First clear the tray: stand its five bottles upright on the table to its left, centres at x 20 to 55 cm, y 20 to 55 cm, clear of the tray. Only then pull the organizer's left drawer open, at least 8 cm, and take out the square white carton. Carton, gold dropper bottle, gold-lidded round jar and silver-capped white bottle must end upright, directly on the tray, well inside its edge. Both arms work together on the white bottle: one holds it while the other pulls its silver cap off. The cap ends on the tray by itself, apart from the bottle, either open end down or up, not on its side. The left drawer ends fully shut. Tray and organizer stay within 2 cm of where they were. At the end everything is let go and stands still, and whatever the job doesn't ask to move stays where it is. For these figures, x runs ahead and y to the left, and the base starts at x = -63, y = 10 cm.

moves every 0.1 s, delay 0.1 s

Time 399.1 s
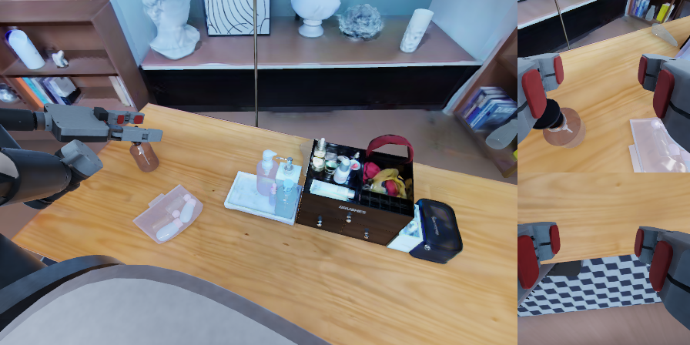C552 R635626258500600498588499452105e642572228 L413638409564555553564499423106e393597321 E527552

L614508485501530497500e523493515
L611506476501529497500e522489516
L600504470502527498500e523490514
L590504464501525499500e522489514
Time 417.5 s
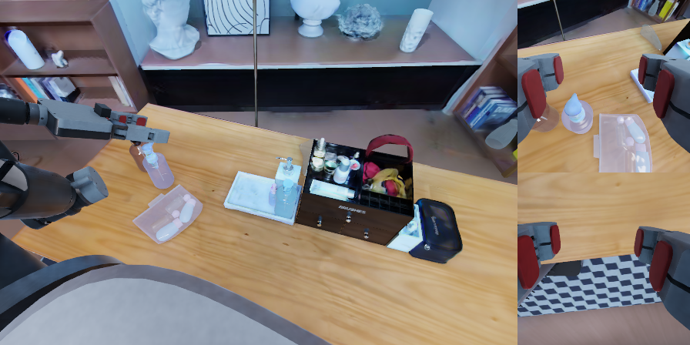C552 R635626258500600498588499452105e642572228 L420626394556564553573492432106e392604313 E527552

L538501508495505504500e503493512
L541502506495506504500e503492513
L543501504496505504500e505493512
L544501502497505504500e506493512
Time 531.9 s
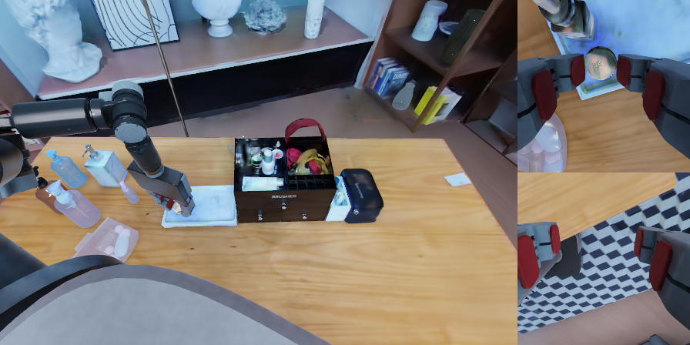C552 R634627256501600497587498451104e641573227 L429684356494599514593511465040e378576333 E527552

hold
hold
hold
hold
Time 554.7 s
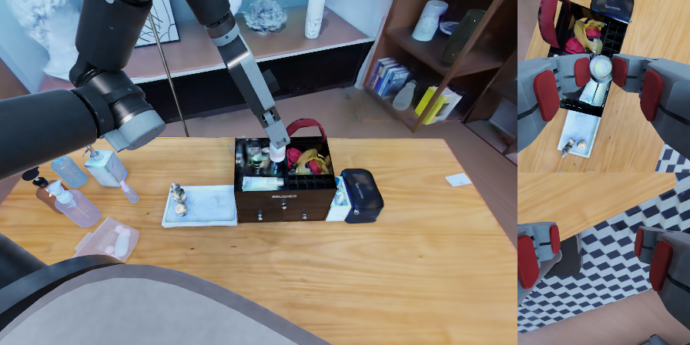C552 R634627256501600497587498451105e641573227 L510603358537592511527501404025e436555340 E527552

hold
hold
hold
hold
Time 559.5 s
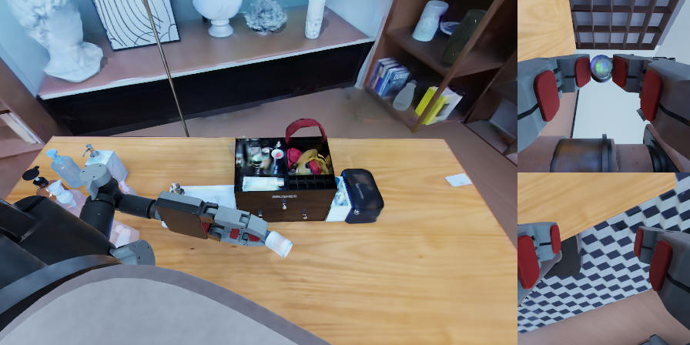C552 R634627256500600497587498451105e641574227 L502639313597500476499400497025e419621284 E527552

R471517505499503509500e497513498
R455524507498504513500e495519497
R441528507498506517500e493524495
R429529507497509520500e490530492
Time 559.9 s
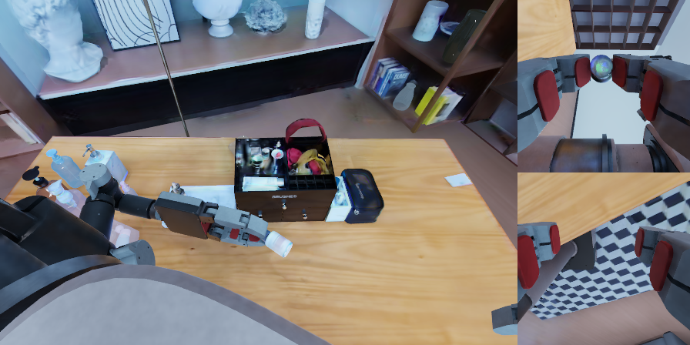C552 R618635259485599496584511447106e639580225 L502639313597500476499400497025e419621284 E527552

R419526506495511523500e488532490
R411521505493513526500e486535486
R407514504491515528500e483536483
R406505505489517529500e481537479
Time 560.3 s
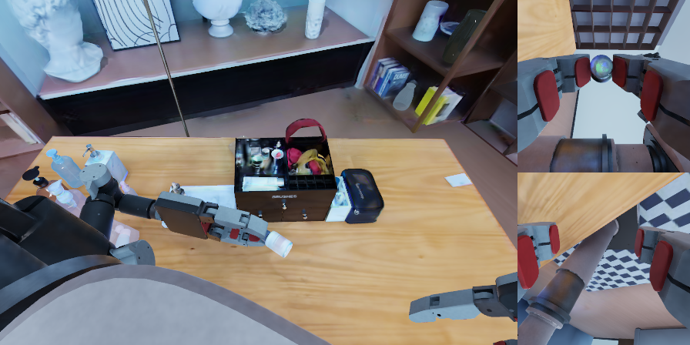C552 R581646262449586495564534431105e633594220 L502639313597500476499400497025e419621284 E527552

R409496508486520530500e479536476
R416489511483522531500e477534472
R425484516481523531500e475532469
R437481521479523530500e474528468
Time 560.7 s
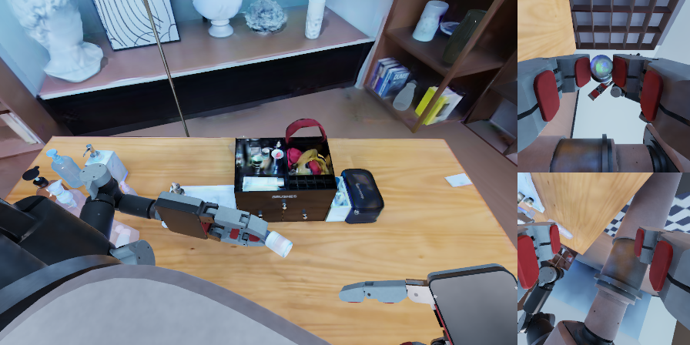C552 R542642267415553502520536409104e624609209 L502639313597500476499400497025e419621284 E527552

R452481524478523528500e474524467
R465484529477524526500e474520465
R477490530477523525500e474516465
R488496529478521523500e475512467
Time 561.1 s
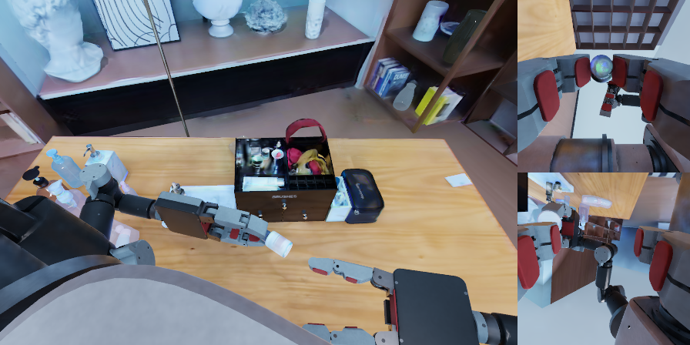C552 R523634280405518525475502403104e613619195 L502639313597499476499400497025e419621284 E527552

R497503527479520520500e477509469
R503508523480518518500e479506471
R506512518483515515500e482503476
R507512514487512511500e486502481
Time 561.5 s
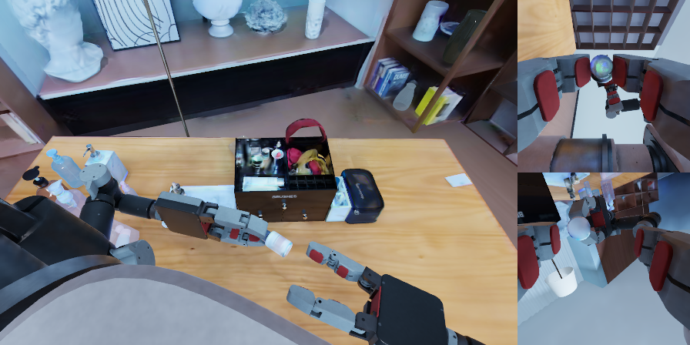C552 R522635292413502549454463419105e604622183 L502639313597499476499400497025e419621284 E527552

R506511509490509508500e490501485
R503507504494505505500e495500492
R501503501498502502500e498500497
hold
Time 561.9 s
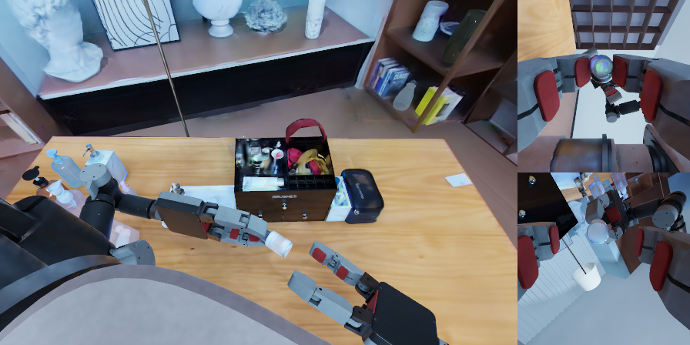C552 R524639295419500559450449431105e600623177 L502639313597499476499400497025e419621284 E527552

hold
hold
hold
hold
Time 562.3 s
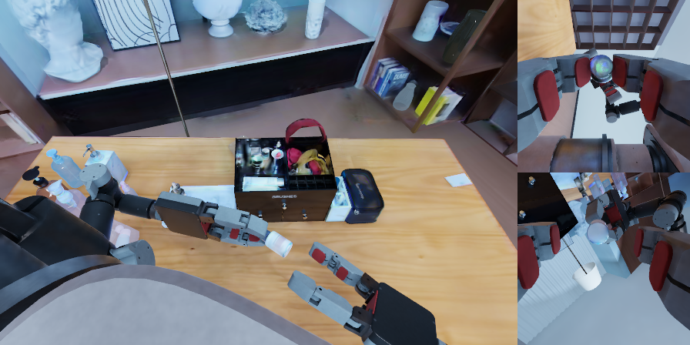C552 R524639295419500559450448431104e600623177 L502639313597499476499400497025e419621284 E527552

hold
hold
hold
R495499504500499500465
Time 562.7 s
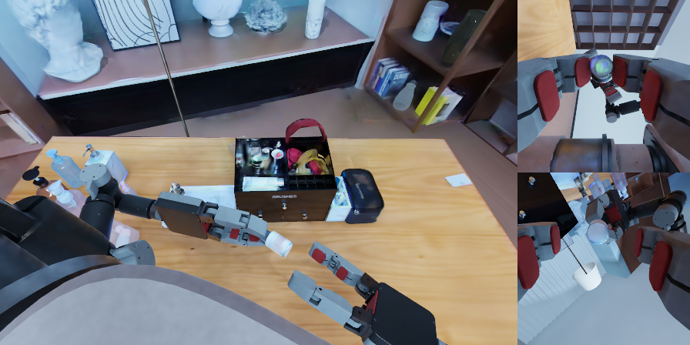C552 R524639295419500559450448431105e600623177 L502639313597499476499400497025e419621284 E527552

R491499508500499500462
R492499508
R491500508
R490499509499500500505
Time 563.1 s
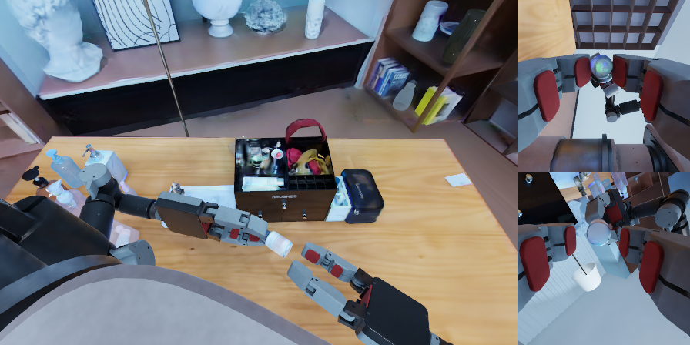C552 R521639298419500559450448431066e599623180 L502639313597499476499400497025e419621284 E527552

R491499508
R491499506
R491499506
R492500506
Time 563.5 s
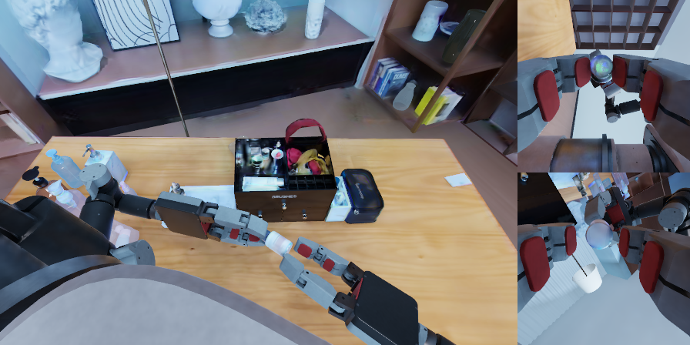C552 R517639301419500559450448431065e597624183 L502639313597499476499400497025e419621284 E527552

R492500506
R491500507
R491500507
R494499504500500500460
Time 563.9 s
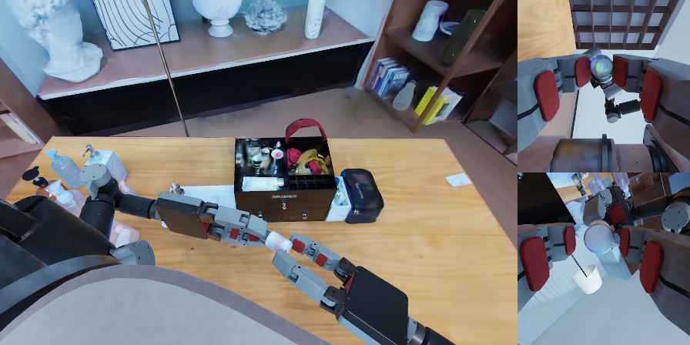C552 R513639304419500559450448431065e595624185 L502639313597499476499400497025e419621284 E527552

R497499502500500500460
R495500504500500500475
R493500505500500500490
R494500505
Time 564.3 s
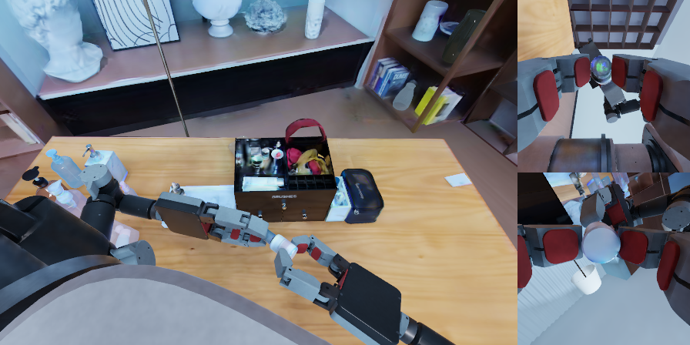C552 R511638306419500558450448431007e594625187 L502639312597499476498400498024e419621284 E527552

R494500504
R497500502 L502500500500500500477
L504500499500500500477
L506500498500500500489
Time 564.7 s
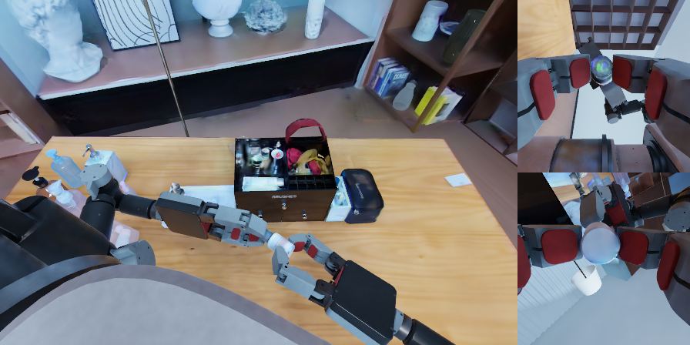C552 R508638307419500558450448431005e593625188 L502639312597499476498400497012e419621284 E527552

L507500498
L507500499
L505500499
L500499501
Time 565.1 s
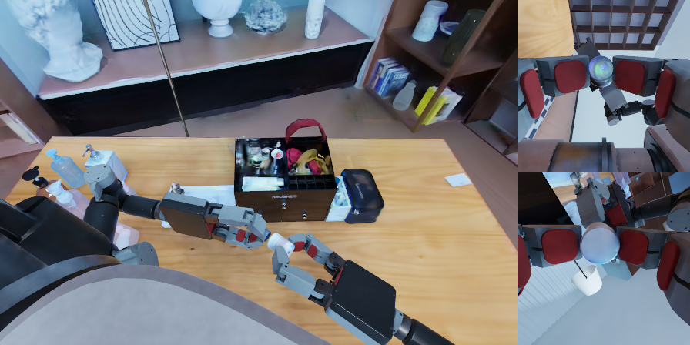C552 R509639307419500558450447431005e593625188 L505639312597499477499400497000e421621283 E527552

L495500504
L493501504
L493500505
L492500507
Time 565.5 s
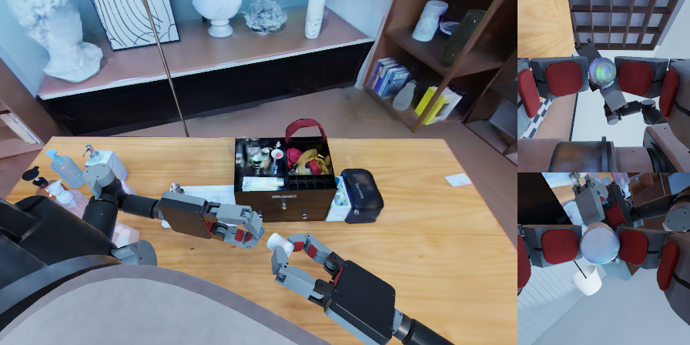C552 R509639307419500558450447431005e593625188 L503639313597499477498400498000e419621284 E527552

L490500508
L489500507
L490501507
L494500505
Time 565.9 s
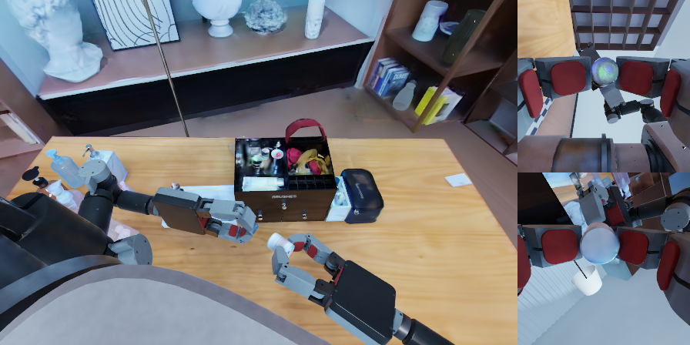C552 R509639307419500558450447431005e593625188 L499639316597499477499400498000e416621287 E527552

R500486500 L493480506
R500472500 L489460509
R499482500 L493475506
R499496500 L499495502
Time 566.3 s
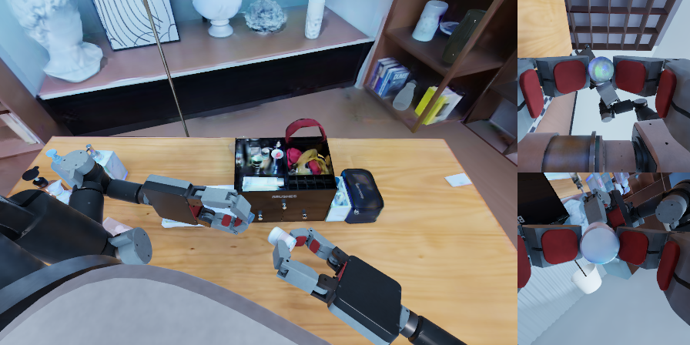C552 R509632308419500559450447431005e594625187 L496629319597499476498400497000e416620289 E527552

hold
hold
hold
hold
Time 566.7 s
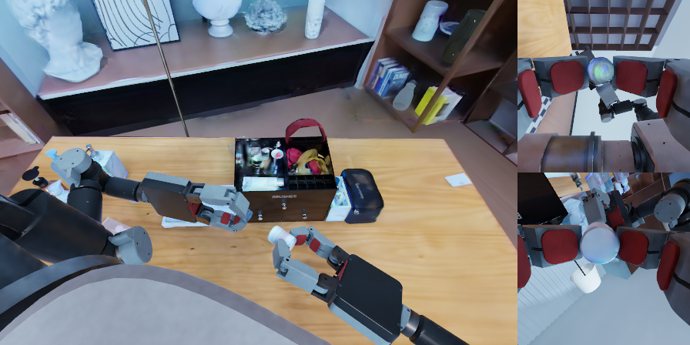C552 R509631308419500559450448431005e594625187 L495629320597499477498400497000e416620290 E527552

hold
hold
hold
hold
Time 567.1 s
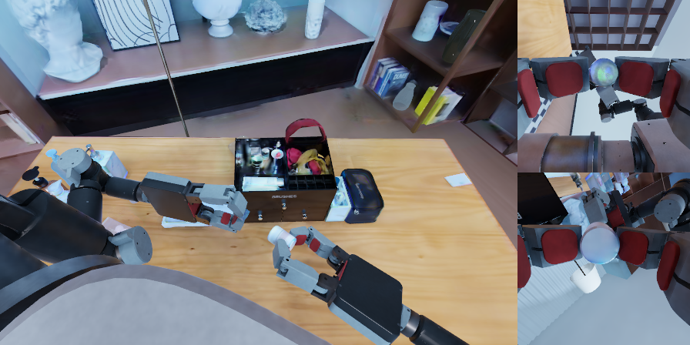C552 R509631308419500559450448431005e594625187 L495629320597499477498400497000e416620290 E527552

hold
hold
hold
hold
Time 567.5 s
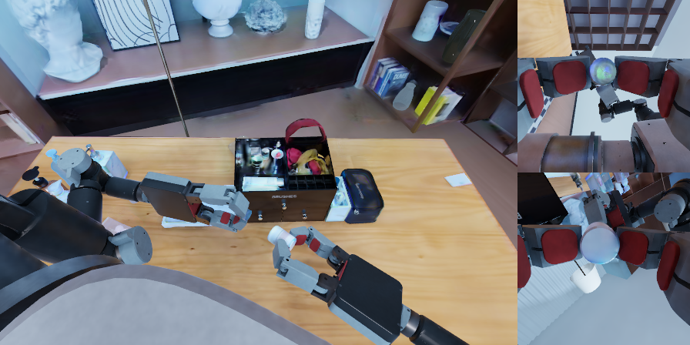C552 R509631308419500559450448431005e594625187 L495629320597499477498400497000e416620290 E527552

hold
hold
hold
hold
hold
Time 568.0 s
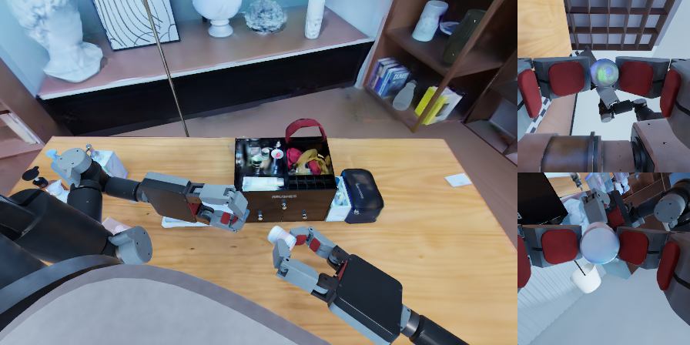C552 R509631308419500559450448431005e594625187 L495629320597499477498400497000e416620290 E527552

hold
hold
hold
hold
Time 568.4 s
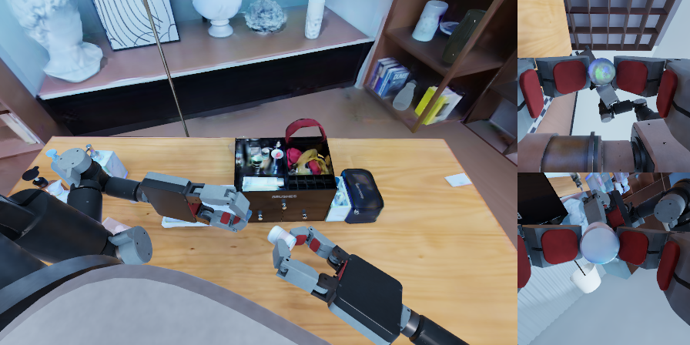C552 R509631308419500559450448431005e594625187 L495629320597499477498400497000e416620290 E527552

hold
hold
hold
hold
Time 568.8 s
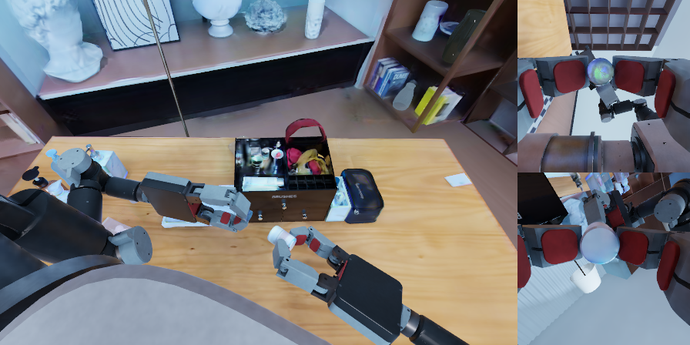C552 R509631308419500559450448431005e594625187 L495629320597499477498400497000e416620290 E527552

hold
hold
hold
hold
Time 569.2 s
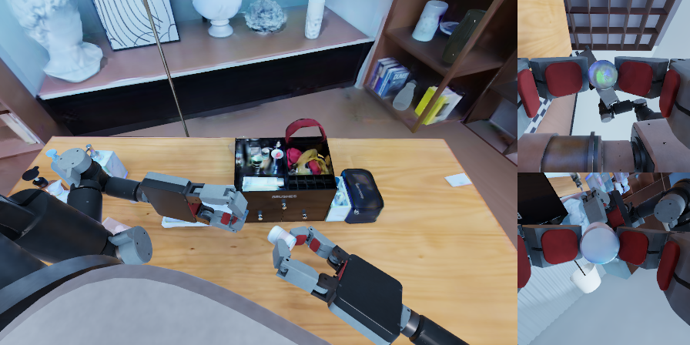C552 R509631308419500559450448431005e594625187 L495629320597499477498400497000e416620290 E527552

hold
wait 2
L499503501501500501500e498500501
L498512503505501504500e494500504
L495522506511503508500e488499509
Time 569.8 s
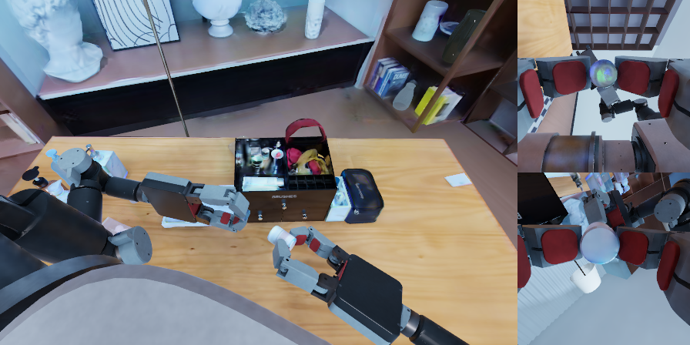C552 R509631308419500559450448431005e594625187 L495630320597501476500400495000e415620290 E527552

L491531509517505512500e483498514
L487540513521507515500e479496517
L481546517525510516500e475494521
L475550521528512518500e472491523
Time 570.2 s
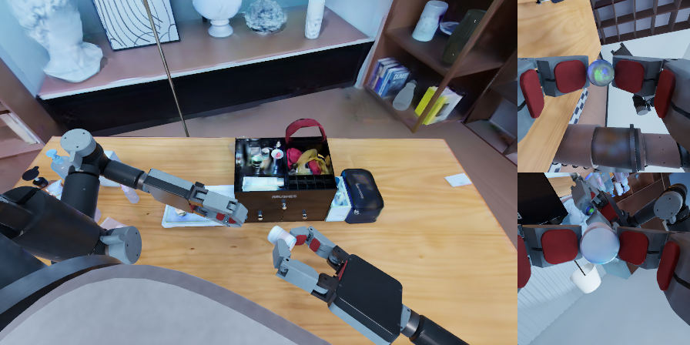C552 R509631308419500559450448431005e594625187 L491645325592526472516407467000e407619296 E527552

L470551525530514519500e472489522
L464549528532518519500e472486523
L461544531531520518500e473484523
L460539532530522517500e474482521
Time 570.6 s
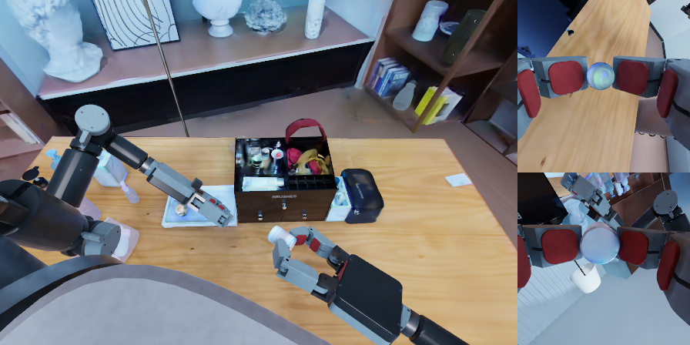C552 R509631308419500559450448431005e594625187 L477667336573563474525440424000e396614305 E527552

L460533531528524516500e477482519
L461528529526524515500e479482517
L465522527522523513500e481483514
L471516522518520511500e485484512
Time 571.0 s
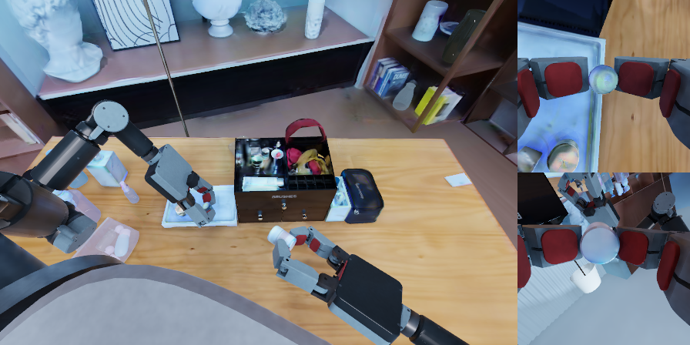C552 R509631308419500559450448431005e594625187 L460681350548586484501481402000e386606314 E527552

L477512517514517509500e487487509
L484508512510514506500e492490507
L490505506505508504500e495494504
L496502501501502502500e498498502
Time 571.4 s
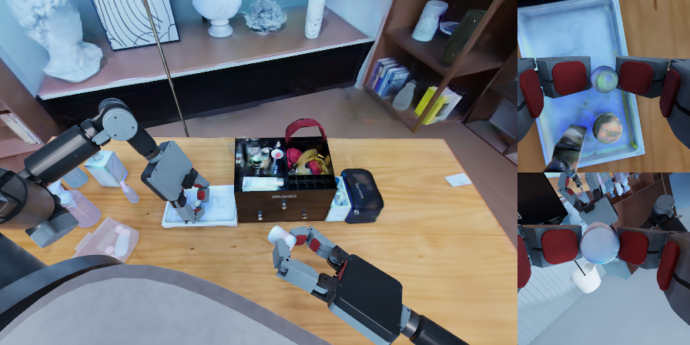C552 R509631308419500559450448431005e594625187 L451686357535593492479499402000e381601317 E527552

hold
hold
hold
hold
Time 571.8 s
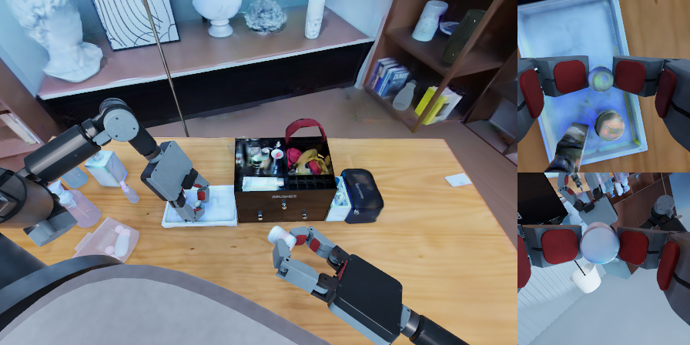C552 R509631308419500559450448431005e594625187 L451686357534594492478500403000e381600318 E527552

hold
hold
L500504501
L500508503
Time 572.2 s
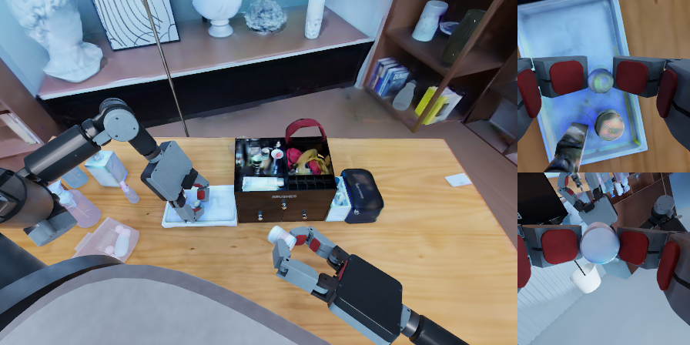C552 R509631308419500559450448431005e594625187 L451687357533594492478500402000e381601318 E527552

L499509503
L499508504
L498509503
L498509503
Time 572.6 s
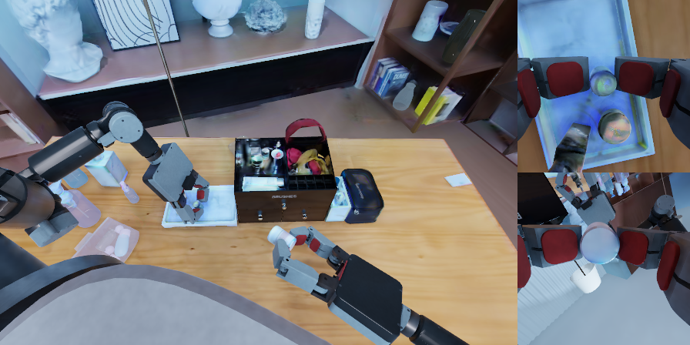C552 R509631308419500559450448431005e594625187 L450690359533594492479500402000e382601318 E527552

L499503502500500500540
L499497500500500500540
L498494500500500500528
L497493501500500500510
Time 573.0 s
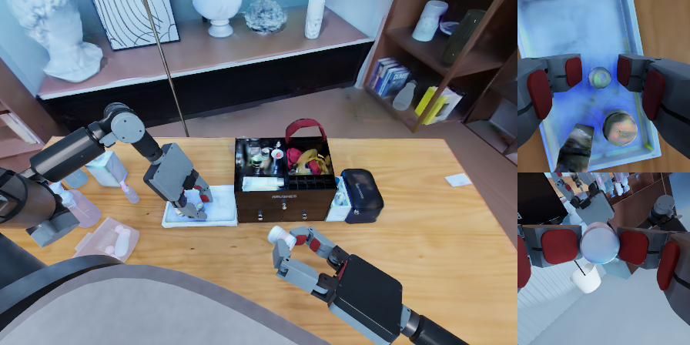C552 R509631308419500559450448431005e594625187 L450691360534594493478500402046e382601318 E527552

L498494501
L498496501
L499489501
L500482500
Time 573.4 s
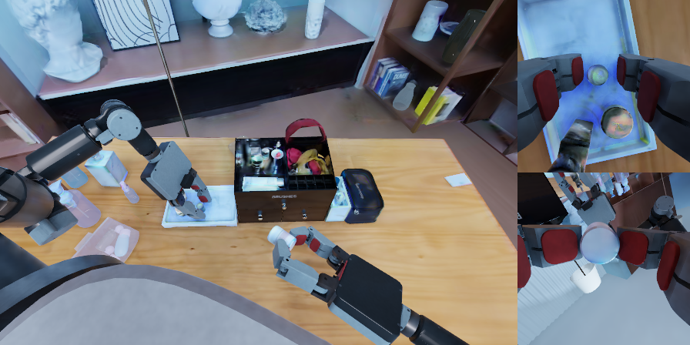C552 R509631308419500559450448431005e594625187 L449688359534594492478500402053e381600319 E527552

L500480501
L500480501
L503467500501500500515
L507454500501500500516
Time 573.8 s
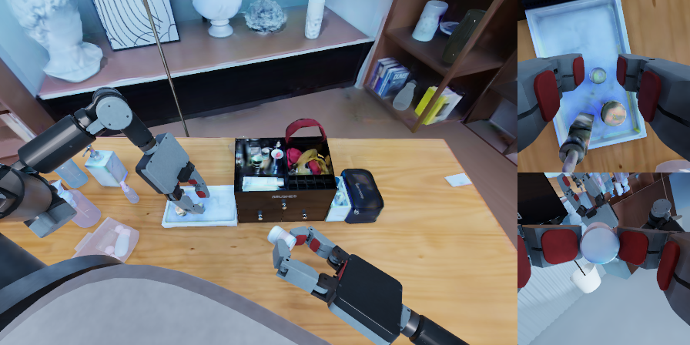C552 R509631308419500559450448431005e594625187 L449679359533594492478500402057e381597321 E527552

L509451501
L509451501
L505472502
L502493502
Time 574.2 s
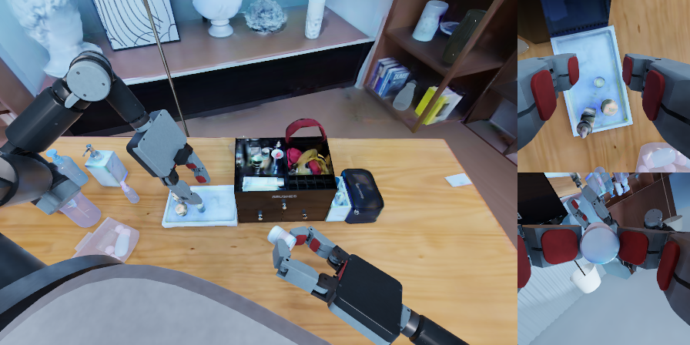C552 R509631308419500559450448431005e594625187 L452659359534594493478500402066e382590327 E527552

hold
hold
hold
hold
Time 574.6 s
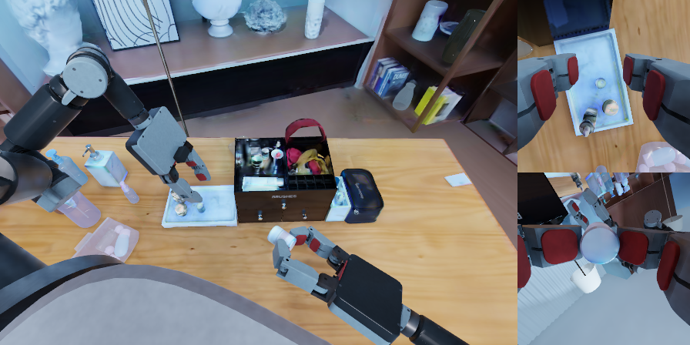C552 R509631308419500559450448431005e594625187 L453658359534594493478501402067e382589328 E527552

L501502496498500499500e499500499
L505506484494499498500e499501498
L510509470488497497500e499503498
L515510456482496496500e499504497
L519508446478494495500e498505496
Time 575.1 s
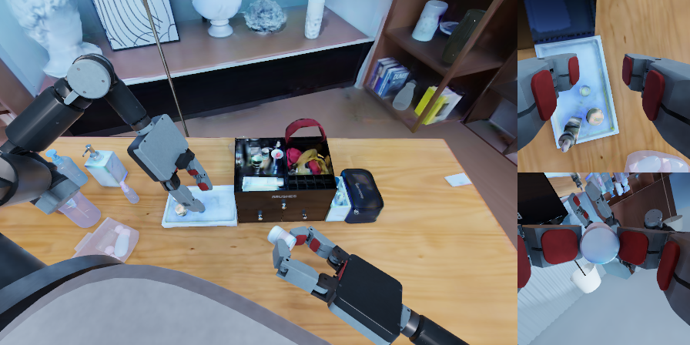C552 R509631308419500559450448431005e594625187 L456661349537591481480488403066e381590327 E527552

L522504439474492495500e497506494
L526497436471490494500e497507494
L530487438468487494500e496507493
L531479445466485495500e497507493
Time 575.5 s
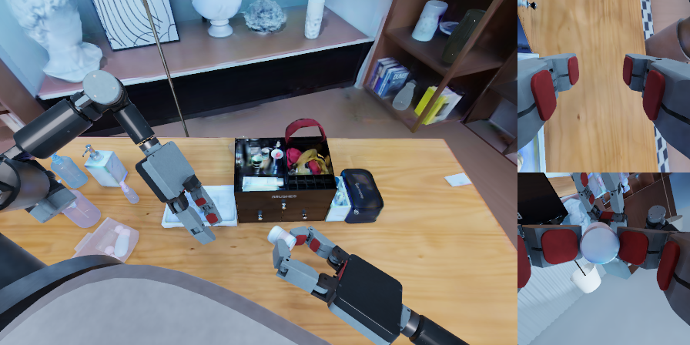C552 R509631308419500559450448431005e594625187 L467660323550573453491450414066e380592324 E527552

L533472456466484495500e497507492
L534467469466482495500e496507492
L532465482466482496500e496507491
L530466496468482497500e497506492
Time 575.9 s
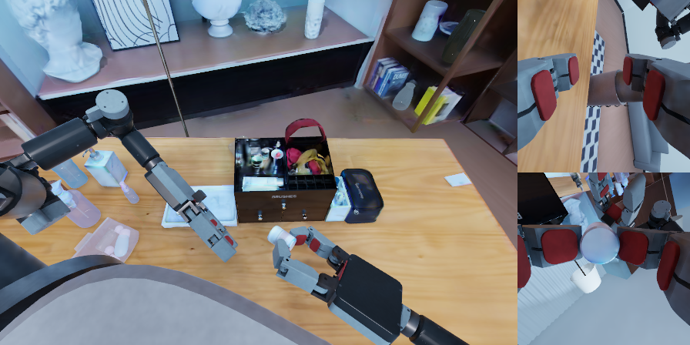C552 R509631308419500559450448431005e594625187 L482647306569539439504414450067e379595321 E527552

L527471509471481498500e495505492
L522476517473483499500e495505492
L516483521477485499500e498504494
L512489522482487499500e497503494
